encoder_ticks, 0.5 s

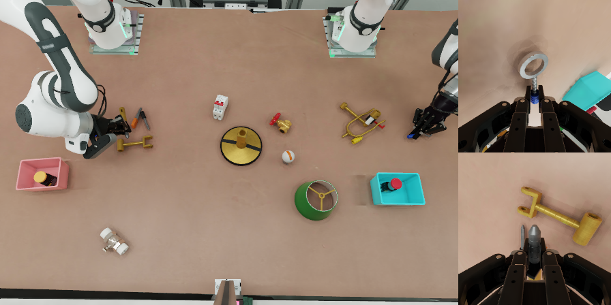R joints -3 21 10 -125 28 127 -41, 467 -376 78, -28 41 -87, 37 -79 -49, 15. L joints 25 25 13 -139 -88 131 21, 444 704 19, 54 -45 -71, 84 21 51, 14. Camera 889 6 1027, -34 -1 -94, -1 100 0
2012,2282,2162,621,2362,3490,1581,15,2328,2333,2200,467,1043,3537,2292,14

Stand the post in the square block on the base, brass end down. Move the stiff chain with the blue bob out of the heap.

2000,2267,2249,662,2434,3446,1487,0,2327,2325,2202,461,1047,3539,2287,29
